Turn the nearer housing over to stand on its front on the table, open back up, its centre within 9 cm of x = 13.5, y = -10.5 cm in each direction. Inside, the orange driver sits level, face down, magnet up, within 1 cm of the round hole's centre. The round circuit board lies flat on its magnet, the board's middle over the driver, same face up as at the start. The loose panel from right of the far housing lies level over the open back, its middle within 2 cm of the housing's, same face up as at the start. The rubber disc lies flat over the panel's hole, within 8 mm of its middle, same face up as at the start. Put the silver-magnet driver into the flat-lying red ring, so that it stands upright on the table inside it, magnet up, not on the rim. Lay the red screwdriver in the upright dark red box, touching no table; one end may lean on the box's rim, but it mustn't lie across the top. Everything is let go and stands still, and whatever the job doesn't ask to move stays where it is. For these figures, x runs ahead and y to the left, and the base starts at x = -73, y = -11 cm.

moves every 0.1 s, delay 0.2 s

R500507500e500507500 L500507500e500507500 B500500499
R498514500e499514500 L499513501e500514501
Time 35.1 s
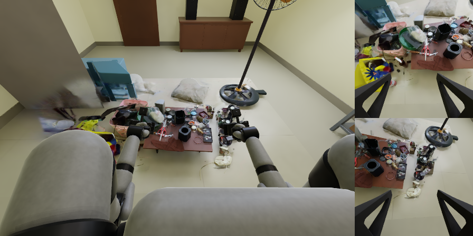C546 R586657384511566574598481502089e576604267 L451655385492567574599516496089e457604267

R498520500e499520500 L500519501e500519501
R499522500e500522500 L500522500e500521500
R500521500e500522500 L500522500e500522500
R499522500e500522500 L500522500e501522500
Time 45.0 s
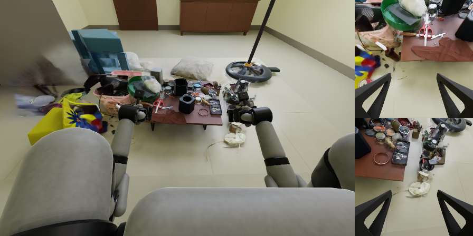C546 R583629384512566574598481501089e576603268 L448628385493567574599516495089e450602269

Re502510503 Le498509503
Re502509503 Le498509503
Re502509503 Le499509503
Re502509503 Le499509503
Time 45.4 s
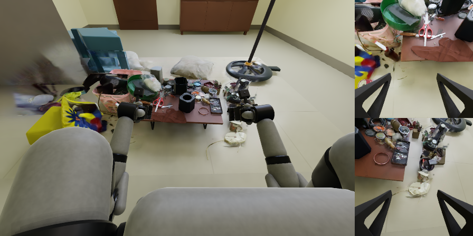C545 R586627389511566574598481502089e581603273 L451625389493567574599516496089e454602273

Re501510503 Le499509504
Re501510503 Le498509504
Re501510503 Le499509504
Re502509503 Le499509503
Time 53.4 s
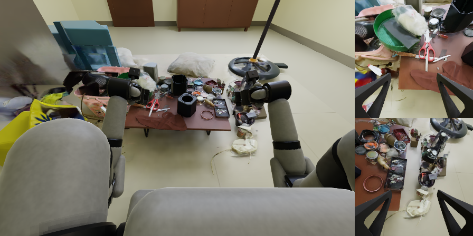C546 R585601383512566574598481501089e581595276 L450600386493567574599516495089e450594278

B519501499
B519501499
B519501499
B519501499
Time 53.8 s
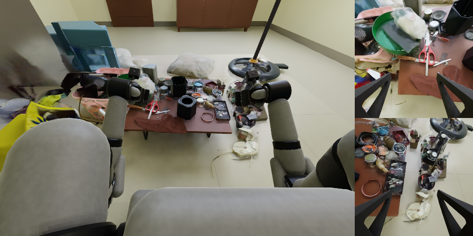C546 R583602384512566574598481500089e579596277 L448600387493567574599516494089e447595280

B519501499
B519501499
B519501498
B520501498
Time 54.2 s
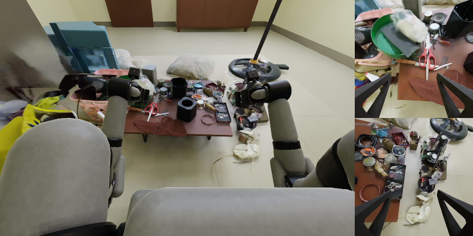C545 R585602389511566574598481502089e582596281 L450601390492567574599516495089e450595282

B520501499
B520501499
B519501499
B519501499
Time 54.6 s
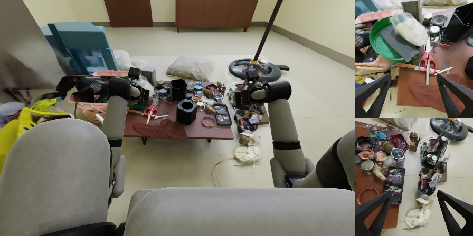C546 R585603383511566574598481502089e582597276 L450601384492567574599516495089e451596277

B519501499
B519501498
B519501498
B519501499
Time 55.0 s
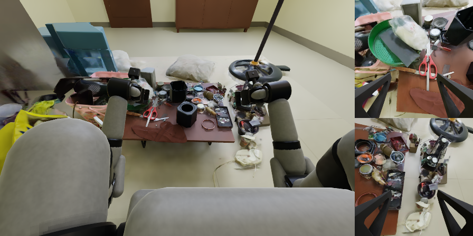C546 R583604384511566574598481502089e580598276 L448602385492567574599516496089e449597277

B519501499
B519501499
B519501499
B519501498
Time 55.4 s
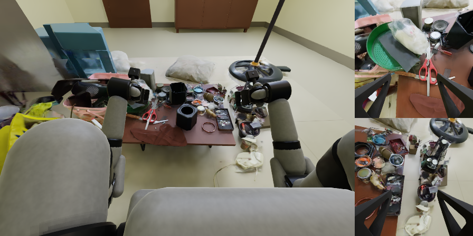C546 R583602385510566574598481503089e582596277 L448600384491567574599516497089e450595277

B519500498
B519500499
B519500499
B519500499
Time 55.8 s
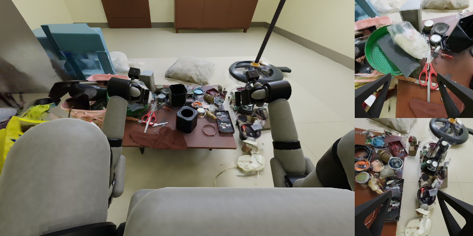C546 R583605388511566574598481502089e579599280 L448604389492567574599516495089e448598282

B519500498
B520500498
B520500499
B520500499
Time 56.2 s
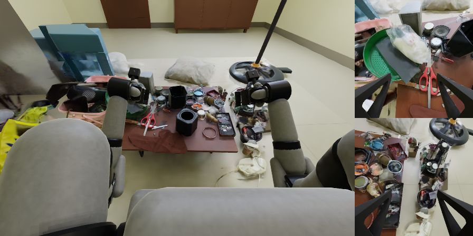C546 R591607384511566574598481501089e587601276 L456606385493567574599516495089e456600277

B519500499
B519500499
B519500499
B519500499
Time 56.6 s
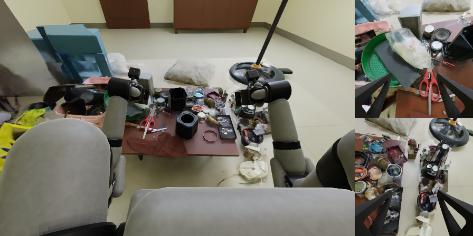C546 R584603385512566574598481501089e581596277 L449601386493567574599516495089e449596279

B519500499
B519499498
B519499498
B519499499
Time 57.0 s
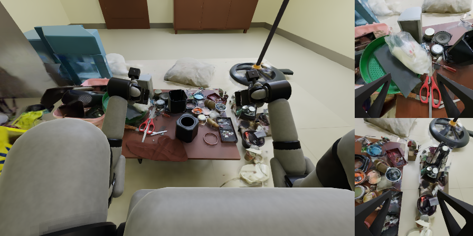C546 R584602385511566574598481501089e581596277 L449601386493567574599516495089e449596279

B520499499
B520499499
B520499499
B519499498
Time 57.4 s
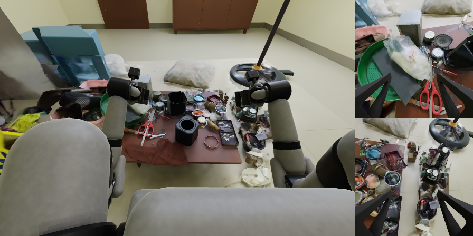C545 R585602384511566574598481502089e582596277 L450601385492567574599516495089e450595278

B519500498
B519500499
B519500499
B519499499
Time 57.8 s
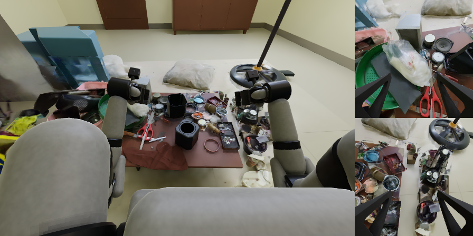C546 R586599384511566574598481502089e583592276 L451597385492567574599516496089e452592277

B519499499
B519499498
B519499498
B519499499
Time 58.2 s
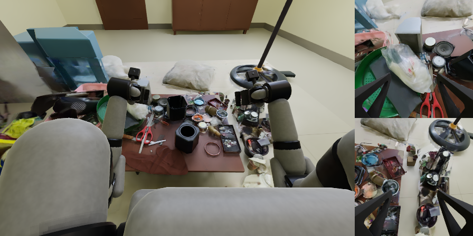C546 R584602384511566574598481502089e582596276 L450601385492567574599516496089e450595277

B520499499
B520500499
B520500499
B519500499
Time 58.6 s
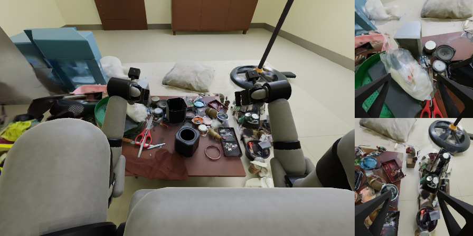C546 R587602385511566574598481502089e583596277 L452601387492567574599516495089e452595279

B514499499
B509499499
hold
hold
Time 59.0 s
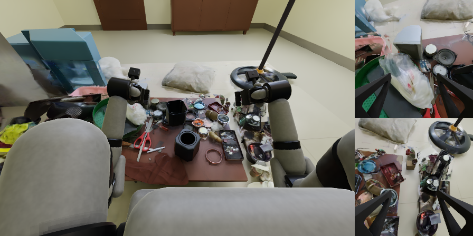C545 R586606387511566574598481502089e583600279 L451605388492567574599516495089e451600280

hold
hold
L506509502495507501477
L511518503491514502477
L512523503488517504490
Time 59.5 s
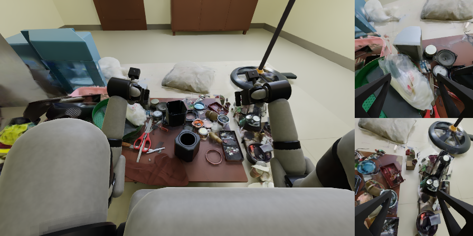C545 R586606387511566574598481502089e583600279 L451605388493567574599516494083e450598280

L513524502488517504500
L512521503489517503500
L510520503489517503500
L509521503488516504500
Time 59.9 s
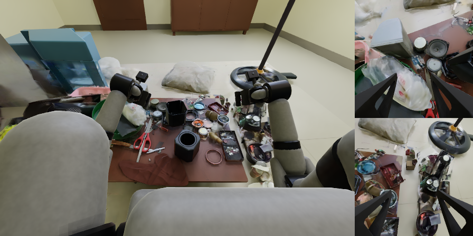C545 R586606387511566574598481502089e583600279 L457613390506578563594517469065e441589284

L509521503489516504500
L509518504490516503500
L506518504489516504500e500463519
L500510503494508504500e501476512
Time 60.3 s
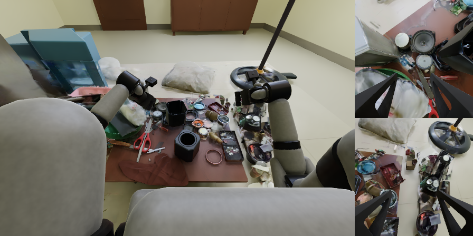C545 R586606387511566574598481502089e583600279 L464621391518587546582513444065e435576290

L500506504496507503500
L504511503494510502500
L503514501493510503500
L505508501496506502500
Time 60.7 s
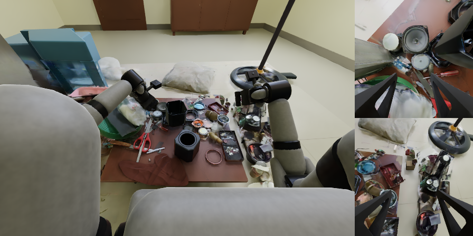C545 R586606387511566574598481502089e583600279 L466626392521592534572509431065e436566295

L504506502497504501500
L502509501496505501500
L502511499496506502500
L503510499496506502500
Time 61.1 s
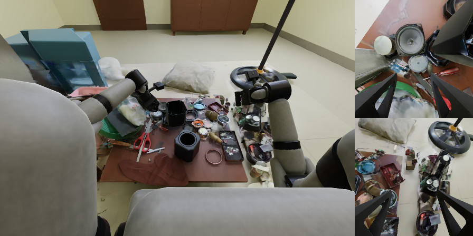C545 R586606387511566574598481502089e583600279 L468629393522594527565506424065e439562299

L503509500496505501500
L503509500496505501500
L501507499497503502500
L500505498
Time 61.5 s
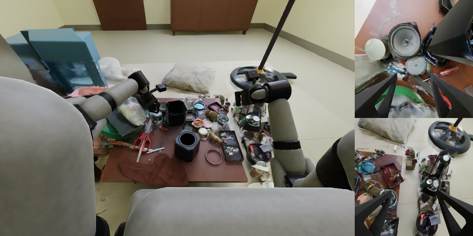C545 R586606387511566574598481502089e583600279 L470631393523595520559503419065e443561301

L499504498
L497505498
L497505498
L497505498
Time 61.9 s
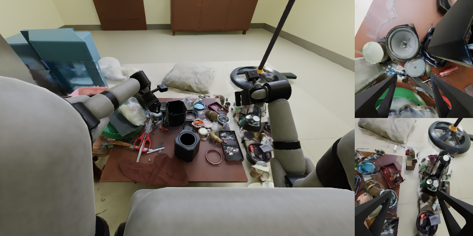C545 R586606387511566574598481502089e583600279 L471632394523596519557502418065e444560302

L498504498
L499503499
L499502499
hold
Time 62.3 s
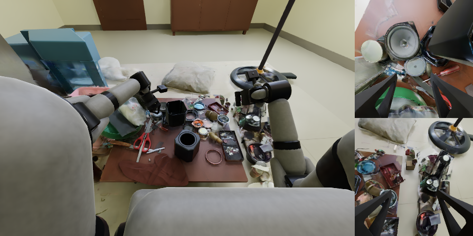C545 R586606387511566574598481502089e583600279 L470633393522596518557502418065e444560302

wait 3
L501504500
L502507500
L502509500
L503508501
L503510501
L502510501
L502509501
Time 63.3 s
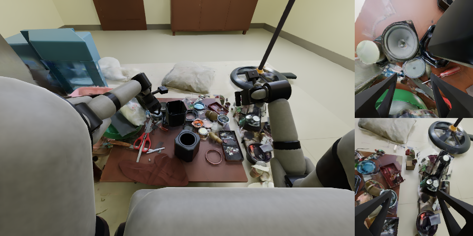C545 R586606387511566574598481502089e583600279 L471635393522596517557502418065e445561303

L502509502
L501509503
L501509503
L501508504
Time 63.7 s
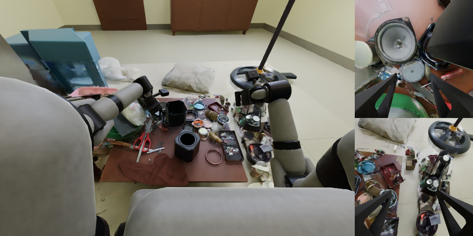C545 R586606387511566574598481502089e583600279 L472638392522596516557501418065e447562303

L502507504
L502508503
L502508503
L500505503501500499477
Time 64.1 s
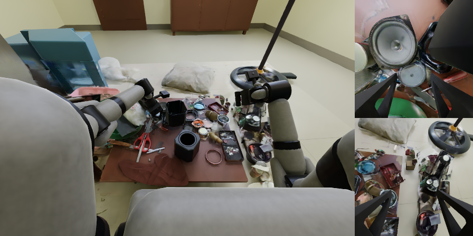C545 R586606387511566574598481502089e583600279 L473641393522596516556501417065e449563304

L500502503501500499477
L500501502501499500489
L499501502501499500490
L500500502501500500490
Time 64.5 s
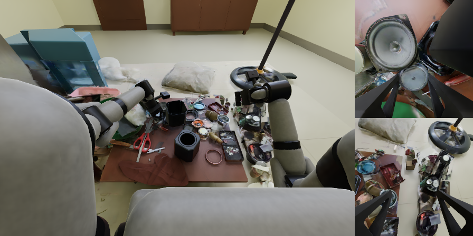C545 R586606387511566574598481502089e583600279 L473643393522596516556501417054e450564304

L500500502501499500490
hold
hold
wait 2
L497489495
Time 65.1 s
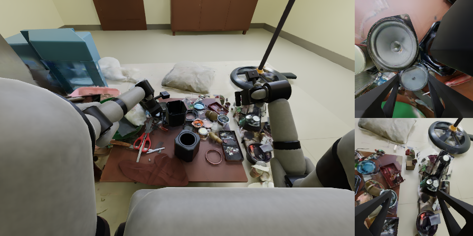C545 R586606387511566574598481502089e583600279 L473643394522596517557502418054e449564304

L494477489
L495461486500502500490
L496450487501503501490
L504457481501506501490
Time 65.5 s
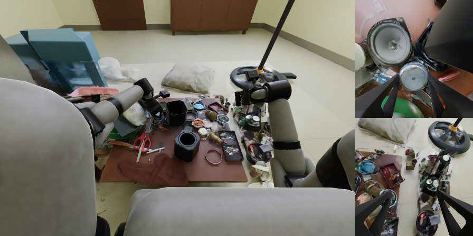C545 R586606387511566574598481502089e583600279 L473638390523596517557501418054e445563301

L508472473500507502490
L508485466498507502490
L504493478498505501490
L503491481499504501490
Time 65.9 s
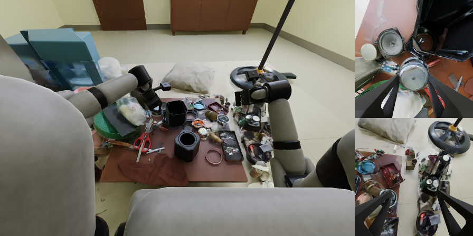C545 R586606387511566574598481502089e583600279 L475622382522596516550503414054e435555297

L508486474500506502490
L513481468500508502490
L506488481500505501490
L507491483500504502490
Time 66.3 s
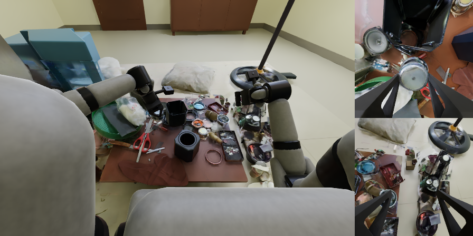C545 R586606387511566574598481502089e583600279 L478619372521597513543503410054e430552293

L513491476499506503490
L522487469499509502490
L514490482500506500490
L514494485500505501490
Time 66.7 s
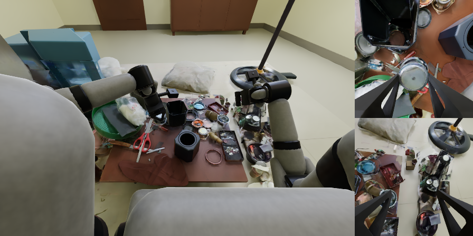C545 R586606387511566574598481502089e583600279 L483615363519598511536504407054e428548290

L518497480499506503490
L529494474499509502490
L521493486501506501490
L520495489501505501490
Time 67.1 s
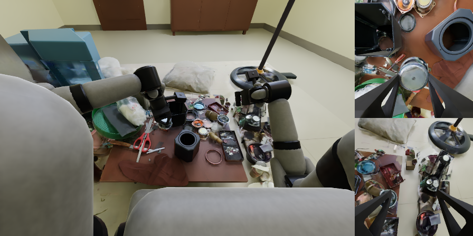C545 R586606387511566574598481502089e583600279 L490613354518598508528503404054e428546290

L525499484500506502490
L535499479500509502490
L524497488501507501490
L521496491501506501490
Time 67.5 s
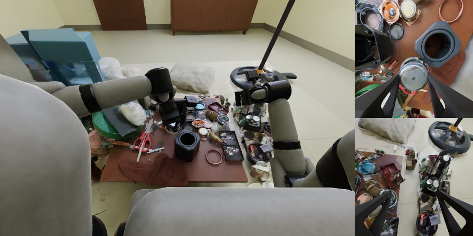C545 R586606387511566574598481502089e583600279 L499613348516598506521503402054e431546293

L525498486501506503490
L534498481501508502490
L525498487500507501490e514494510
L521497490501506501490e515492510
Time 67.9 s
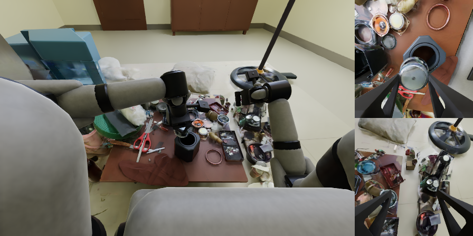C545 R586606387511566574598481502089e583600279 L509612342514599505513503401054e436547297

L525498487500506502490
L532500480499508502490
L522500485499505501490
L520502488500505502490
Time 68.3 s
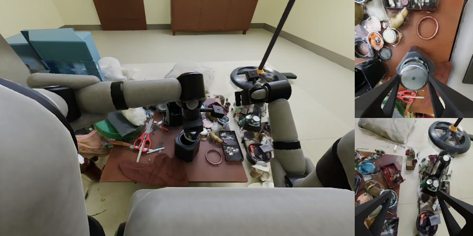C545 R586606387511566574598481502089e583600279 L519611337513599505504504400054e443546301

L524506485499507503490e524495511
L533506481499509503490e531494513
L522501489500506501490
L518510494500507502490
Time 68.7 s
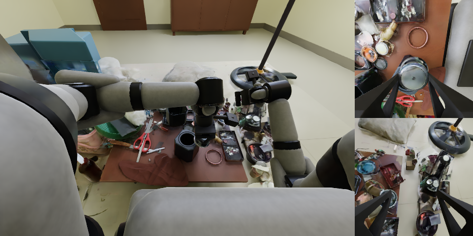C545 R586606387511566574598481502089e583600279 L529613331511599503496503400054e451546305

L518523495499508504490
L523525494499509503490
L517512496500507501490
L507513501500505501490e511494502
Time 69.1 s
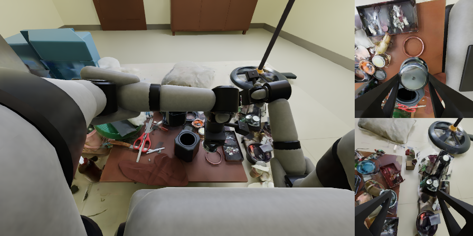C545 R586606387511566574598481502089e583600279 L537619329508600502486503401054e460546308

L503517504499504502490e510494501
L500518505499502502490
L504513502500503501490
L502511502500503501490
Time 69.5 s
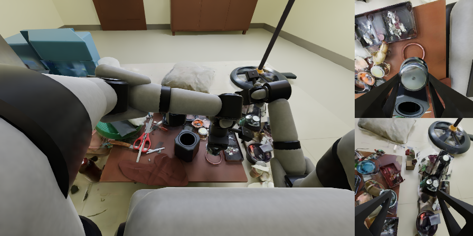C545 R586606387511566574598481502089e583600279 L541624330507600501480502402054e465545309

L501510501
L500509501499502501490
L501510500499503501490e506498501
L500510500
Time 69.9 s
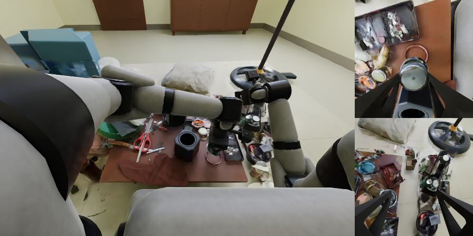C545 R586606387511566574598481502089e583600279 L542627331506600502477503403054e467546310

L499509500499502502490
L500505500
L499503499
hold
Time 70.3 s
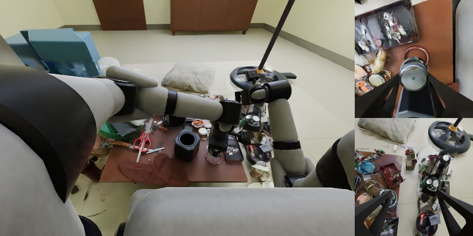C545 R586606387511566574598481502089e583600279 L543631331505600501474502403054e469546310

hold
L498501501
L498501501
L499501499
L499502498
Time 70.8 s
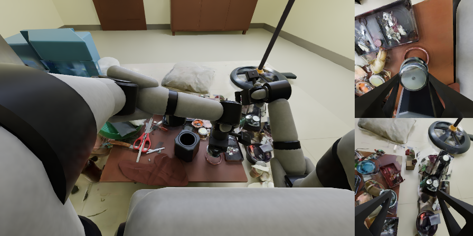C545 R586606387511566574598481502089e583600279 L543631331505600501474502403054e469546310

hold
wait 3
L500512499501499501490
L500521498501499503490
L501518497
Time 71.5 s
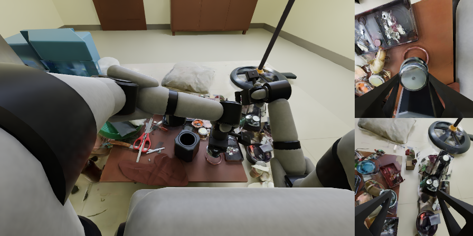C545 R586606387511566574598481502089e583600279 L543632331504600501474502404054e470546310

L504513499
L505512501
L504508502
L507505499500500498490
